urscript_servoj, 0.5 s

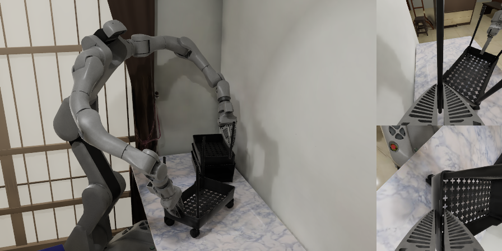R joints -27 -52 -41 -69 -75 61 11, 437 -233 102, 13 49 -86, 22 83 51, 18. L joints -42 66 129 -91 -61 0 -29, 565 177 291, 32 -63 -71, -91 -41 -5, 10. Camera 972 -1612 1061, -32 88 -34, 94 34 0
servoj([-0.4635, -0.9064, -0.7072, -1.2012, -1.3123, 1.0708, 0.1903]) # right
rq_move(217) # right
servoj([-0.7310, 1.1549, 2.2472, -1.5888, -1.0632, -0.0064, -0.5138]) # left
rq_move(233) # left

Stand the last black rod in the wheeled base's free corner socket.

rq_move(224) # right
servoj([-0.1744, 0.9363, 2.0297, -1.3681, -1.2222, -0.5427, -0.1877]) # left
rq_move(255) # left
